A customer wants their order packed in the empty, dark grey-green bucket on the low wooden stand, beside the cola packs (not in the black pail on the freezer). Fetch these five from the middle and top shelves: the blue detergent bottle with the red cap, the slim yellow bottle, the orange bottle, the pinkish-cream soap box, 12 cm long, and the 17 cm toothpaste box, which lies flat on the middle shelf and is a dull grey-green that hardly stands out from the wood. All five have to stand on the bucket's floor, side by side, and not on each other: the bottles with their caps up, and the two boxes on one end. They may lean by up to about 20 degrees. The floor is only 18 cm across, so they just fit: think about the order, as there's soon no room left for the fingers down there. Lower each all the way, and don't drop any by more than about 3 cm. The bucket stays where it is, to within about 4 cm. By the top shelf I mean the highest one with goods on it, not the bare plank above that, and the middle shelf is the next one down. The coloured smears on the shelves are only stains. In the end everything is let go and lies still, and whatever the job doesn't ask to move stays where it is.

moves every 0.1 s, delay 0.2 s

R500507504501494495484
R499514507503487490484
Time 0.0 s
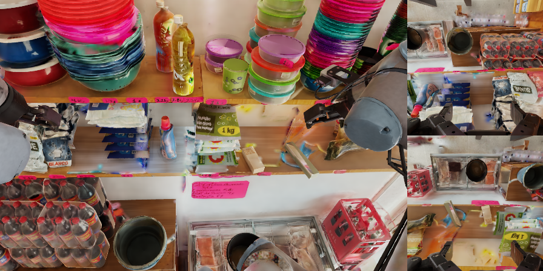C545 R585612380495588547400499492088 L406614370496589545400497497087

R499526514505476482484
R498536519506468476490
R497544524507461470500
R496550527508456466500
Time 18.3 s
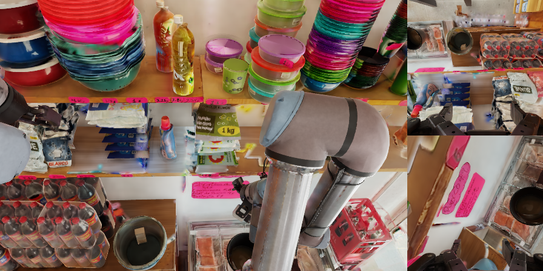C545 R553726398484587547554547431066 L406614370496589545400497497087

R604458505518461475500
R603458503519462475500
R601460501522463475500
R599461500523463475500
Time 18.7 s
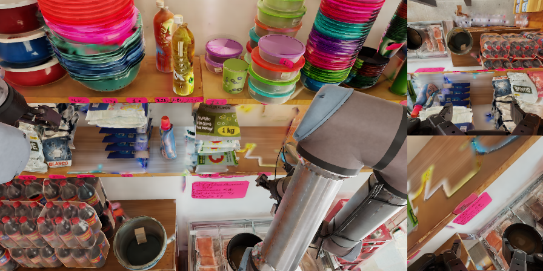C545 R578716401484583554581542460066 L406614370496589545400497497087

R596463500526464474500
R595464501527464474500
R588469506528466475500
R582474509528468476500
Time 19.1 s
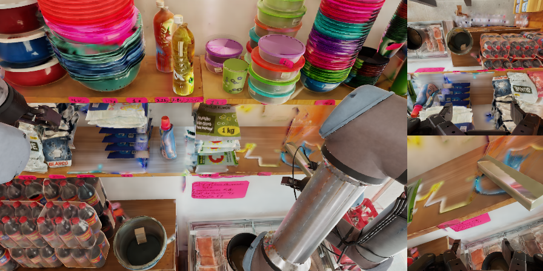C545 R601708401481575564596529495066 L406614370496589545400497497087

R569480512525472479500
R558486514522476483500
R540491511516484488500
R526494508511490492500
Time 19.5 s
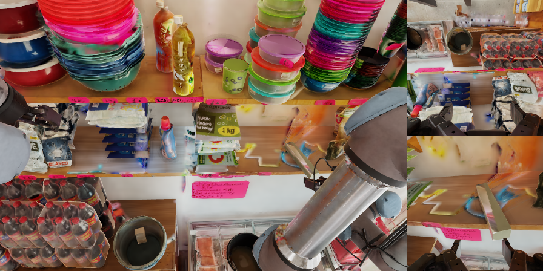C545 R620702404475563574596509525066 L406614370496589545400497497087

R515497504506495496500
R508498502503498498500
R504499501
R503499501
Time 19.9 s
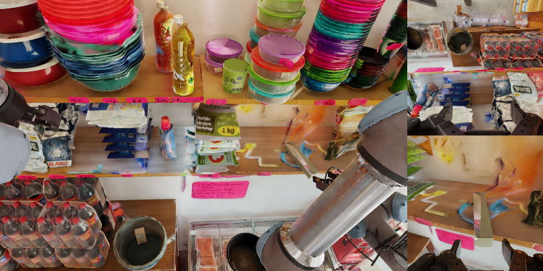C545 R625701406472558577594501534066 L406614370496589545400497497087

hold
hold
hold
hold
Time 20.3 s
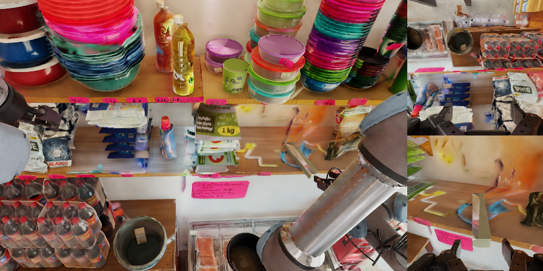C545 R626701407472557577594500534066 L406614370496589545400497497087

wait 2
R497508509500499500500
R494515518
R491523528
R489528535500498500500
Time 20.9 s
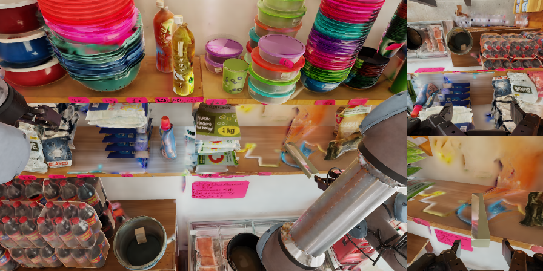C545 R626701408472557577594501534066 L406614370496589545400497497087

R488527535
R489525533
R490521527
R491517522
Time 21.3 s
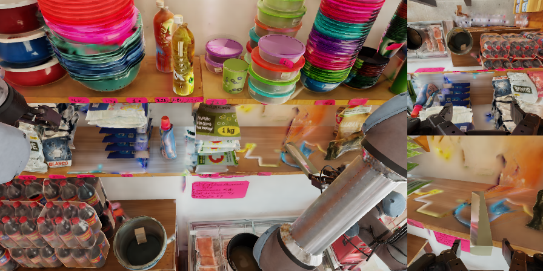C545 R624708415471557577594501535066 L406614370496589545400497497087

R494512515
R496507510
R497504505
R498502503
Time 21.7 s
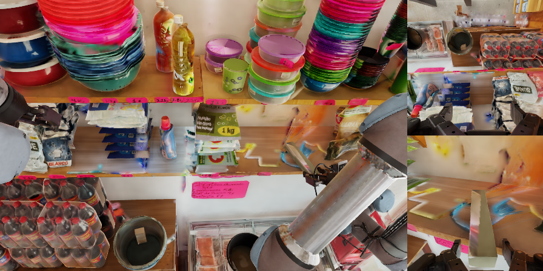C545 R622711420471557576594501535066 L406614370496589545400497497087

R499501501
R499501501
hold
hold
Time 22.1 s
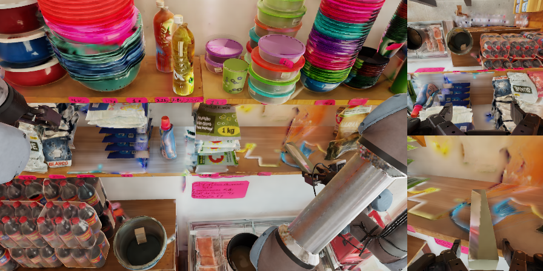C545 R621712421471557576593501536066 L406614370496589545400497497087

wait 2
R500499500500500500460
R500499499500500500460
R500499499500500500460
R500498499
R500498499500500499460
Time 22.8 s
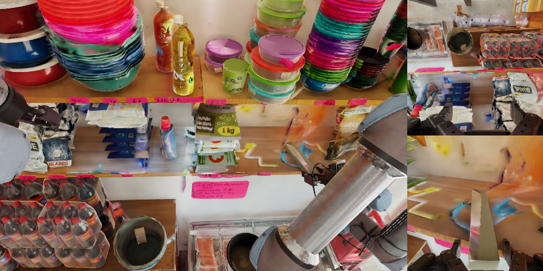C545 R621712421471557576593501536059 L406614370496589545400497497087

R500499499500500500461
R501499499500500500461
R501500499500500500461
hold
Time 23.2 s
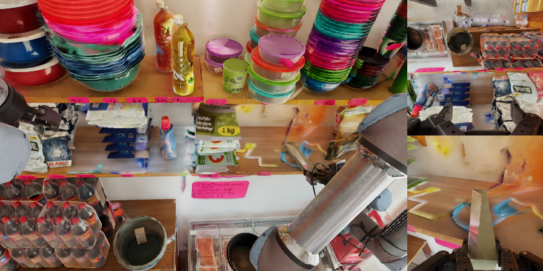C545 R621712421471557576593500536039 L406614370496589545400497497087

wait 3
R501491495
R503481489
R503468476498503501490
R502458464496506503490
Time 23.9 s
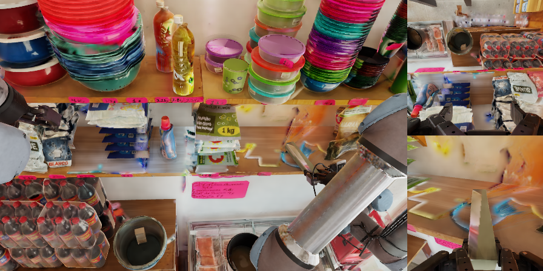C545 R622711420471557576593500536039 L406614370496589545400497497087

R490452457491515507490
R479449454486523511490
R463452457482531515490
R451456461479537518490
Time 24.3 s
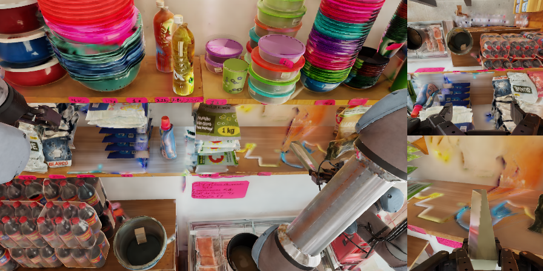C545 R621700412474560576596505529039 L406614370496589545400497497087

R442463467479541519490
R436468472480543519490
R433474475482544519490
R431479476485545519490
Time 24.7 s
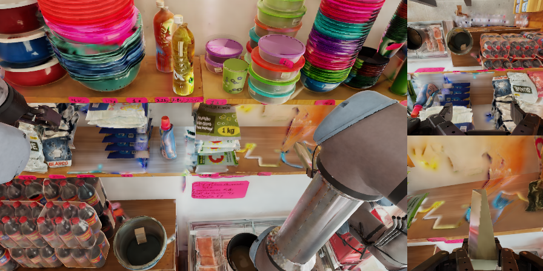C545 R610690403487571569598522496039 L406614370496589545400497497087

R429484477487545518490
R428488477489545518490
R426494477491544518490
R425498477493544518490
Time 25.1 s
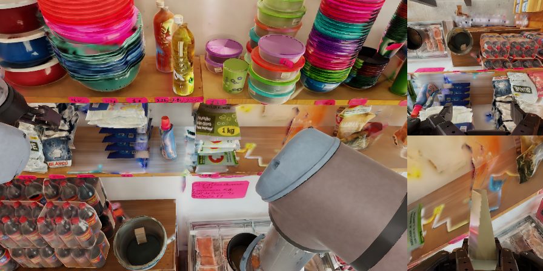C545 R593685397500579561585533458039 L406614370496589545400497497087

R424505479495543518490
R423510480497543519490
R421517484498542519490
R420524488499541520490
